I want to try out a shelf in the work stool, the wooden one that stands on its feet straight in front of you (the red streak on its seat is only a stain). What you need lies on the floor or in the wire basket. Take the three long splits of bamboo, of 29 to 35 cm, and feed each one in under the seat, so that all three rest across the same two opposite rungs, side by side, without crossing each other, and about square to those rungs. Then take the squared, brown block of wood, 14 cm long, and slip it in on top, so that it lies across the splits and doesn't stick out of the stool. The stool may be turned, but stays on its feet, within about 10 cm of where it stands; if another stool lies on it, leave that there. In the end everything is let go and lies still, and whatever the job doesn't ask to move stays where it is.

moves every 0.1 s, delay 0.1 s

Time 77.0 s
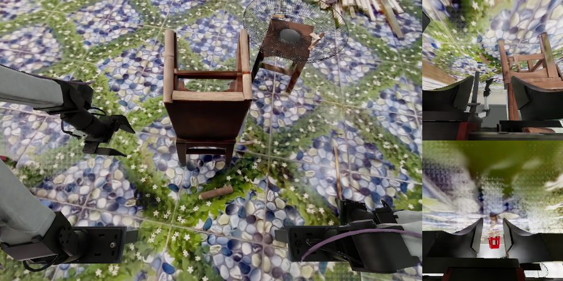C566 R651724275502595531400499510045 L430655314526596496516500599086

hold
R499503501 L508507515502496500495
R498505501 L514514529505492501495
R498505501 L521526538505487501487
R498505501 L525537544505483502490
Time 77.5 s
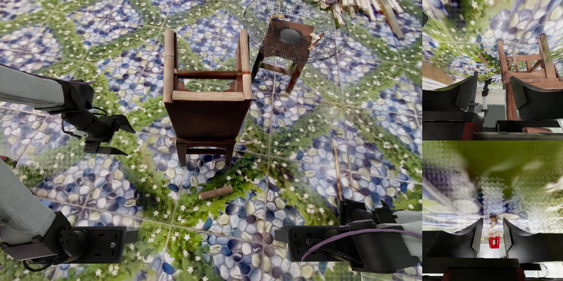C566 R651724275502595531400499510045 L431656316526596497512500599081

R498504500499500500460 L526546546504479503482
R497504499499500500460 L525549548505476504488
R496504498498500501471 L524548550506476504484
R497504498498500500486 L524546550506476503490
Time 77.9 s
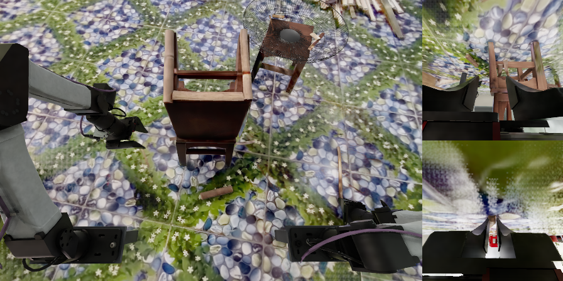C566 R651724276503594533400499510015 L440668324525597500497501600060

R497504498498500500486 L523542544506480503490
R497504498498500500486 L523540537506483503500
R497504498 L522537528505488502500
R497504498 L521535522505491502500
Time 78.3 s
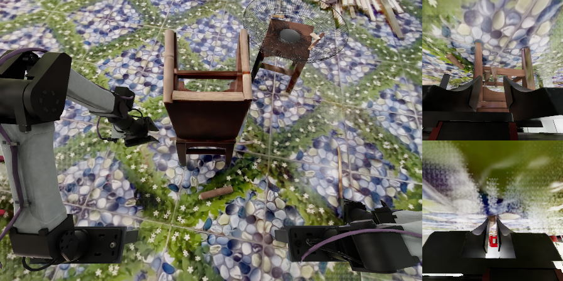C566 R651724276503594533400499510015 L448679333523597504482500598049

R502489499501500499490 L520531518505493502500
R508473499504500497490 L519528516505495502500
R507462499505499496490 L518523516505496501500
R510451501506497495490 L517519516505496501500
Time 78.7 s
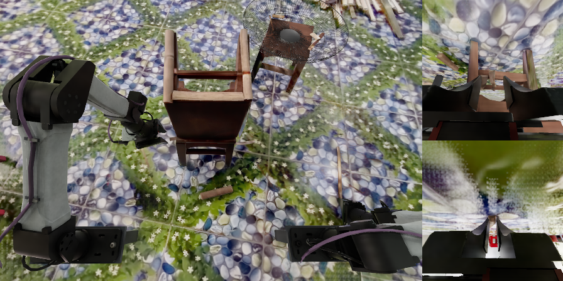C566 R649724276501595533400498510015 L454686335523597506479499598049

R511446509507494496490 L515516514504496501500
R506446516507491498490 L515515512504497501500
R505451527507486499490 L510515503501498501500
R503458534506482500490 L505515494498499501500
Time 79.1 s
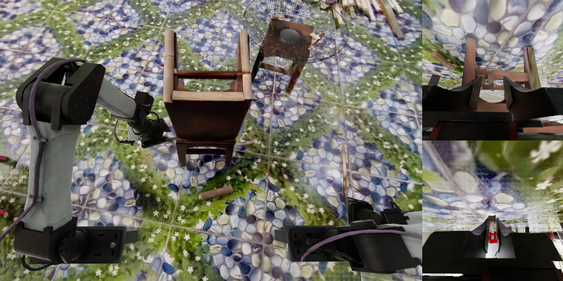C566 R650712276502593536400499507015 L458687336523597507478498597049

R490467543505475502490 L501514494
R485471549504471503490 L500515495
R482472551503469504490 L500515495
R479472551502468505490 L500515495
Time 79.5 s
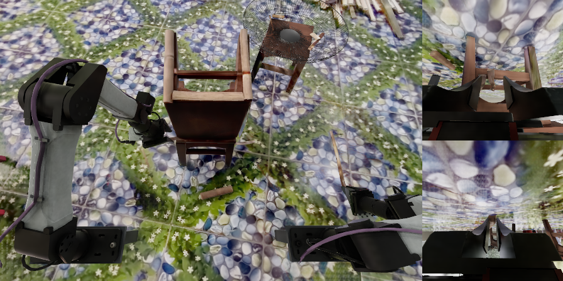C566 R646707288492593537401498484015 L459687336523597507478498598049

R473476547501468507490 L500515495
R467480542499468508490 L500515495
R463482539498468508490 L500513497
R459485535497468509490 L501507501
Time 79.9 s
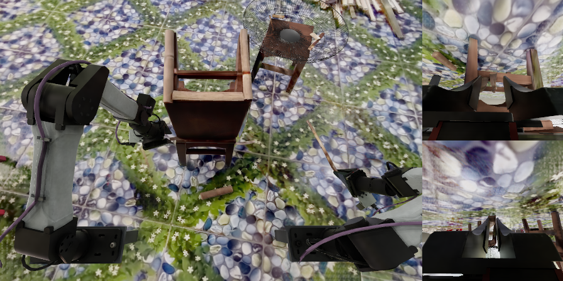C566 R640704305479592532412496453015 L458689334523597504477501597049

R458486532495467508490 L502501506
R458487528493467507490 L502498508
R458486525493467506490 L501498507
R459485523492467505490 L500499505
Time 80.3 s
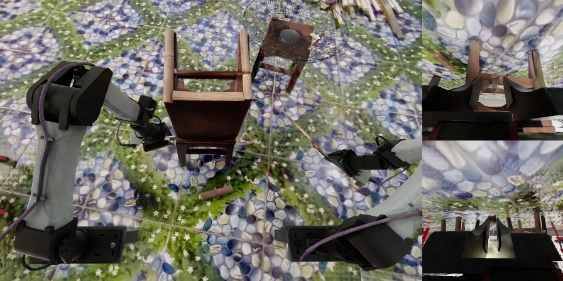C566 R632701321469592523432495427014 L459691334522597504477501597049

R459483523492467505490 L500499503
R458482522492467504490 L500499502
R457480521493467504490
R456479519493467503490
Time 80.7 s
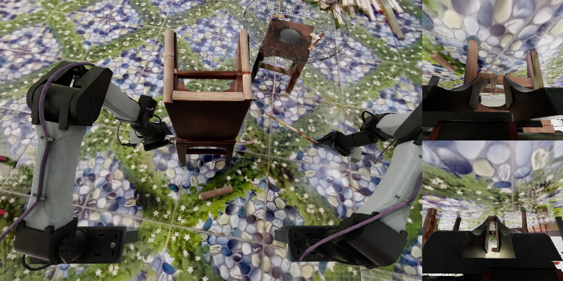C566 R622697337465593511459496409014 L459691335522597505477500597049

R458479516494468502490
R459478514494469501490
R463479508494472500490
R467481505495475499490
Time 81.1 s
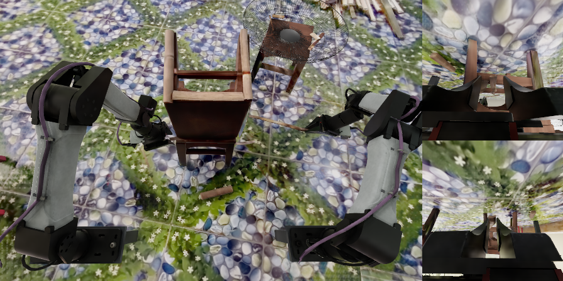C566 R610692350466594503489499401014 L459691335522597505477500597049

R477483502496483499490
R486485503498489499490
R494489497497494500490
R498493492496496500490
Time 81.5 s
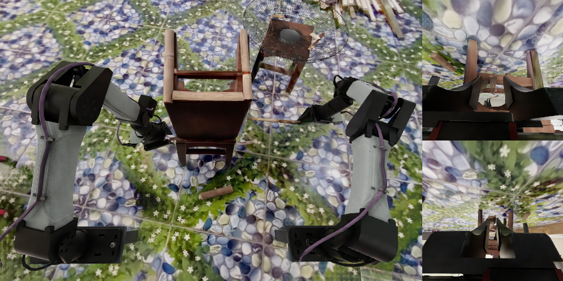C566 R602688357468595501506503400014 L459691335522597505477500597049

R500496488495497500490
R500497487495497500490
R500497488495497500490
R500497488495498501490
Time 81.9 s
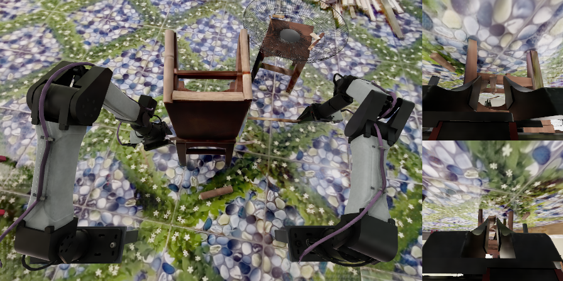C566 R602687358469595500507503400014 L459691335522597505477500597049

R500497490496498501490
R501497494
R501498497
R502499499
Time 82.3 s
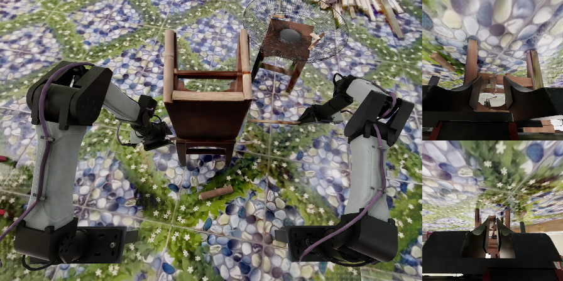C566 R602687355468595496509499400014 L459691335522597505477500597049

hold
hold
hold
hold
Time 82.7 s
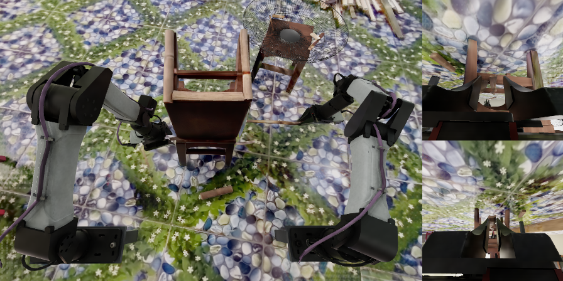C566 R602687355468595496510499400014 L459691335522597505477500597049

hold
hold
hold
L500500500500500500460
L500500500500500500460
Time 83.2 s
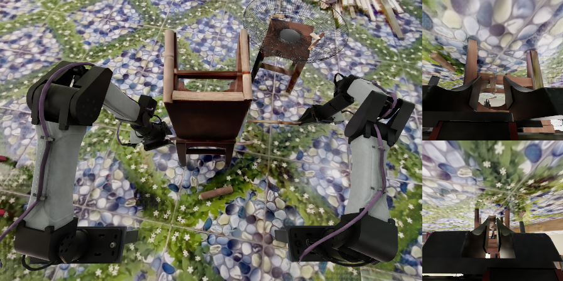C566 R602687355468595496509499400014 L459691335522597505477500597041

L500500500500500500467
L500500500500500500485
L500500500500500500485
L500500500500500500485
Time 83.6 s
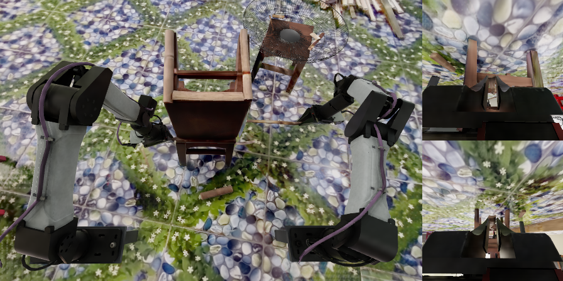C566 R602687355468595496509499400014 L459691335522597505477500597016

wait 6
L495501497498503499490
L491503493495505499490
L492502494495508499490
L492501496495509498490
R496495506503498499490 L493503494495511498490
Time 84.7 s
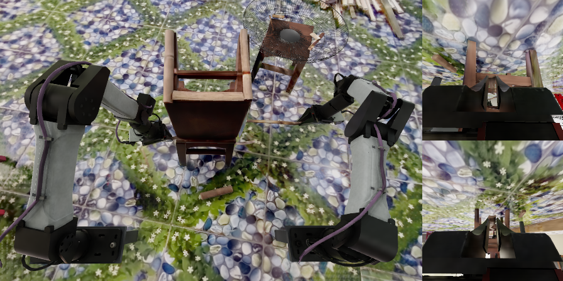C566 R602687355468595496509499400014 L458690336522597505481499598016

R493489512507496499490 L493505491494512498490
R485488510507496501490 L492507489494513498490
R480483510507495502490 L492507489493513498490
R475474519508498502490 L492507489493512497490
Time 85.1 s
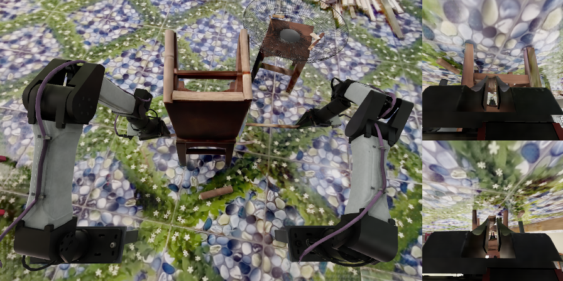C566 R600691351467594493510496401014 L455689339522597504490498600016

R471469525510500501490 L493507490493512497490
R467470524509501501490 L495507488493510497490
R465472522508502501490 L496507486493509498490
R462475522508503501490 L498506484494506498490
